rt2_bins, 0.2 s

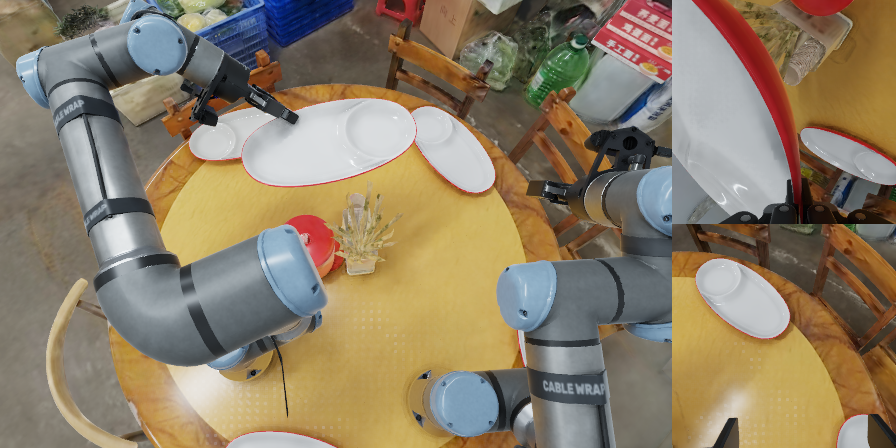R 368 -319 436, 48 -1 -87, -2 -100 0, 88. L 436 211 417, 9 -76 -64, 63 54 -56, 5. Camera -51 -5 1074, 39 10 -92, 24 -97 0

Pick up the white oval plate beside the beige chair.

0 128 128 128 128 128 128 0 128 108 140 128 128 147 255
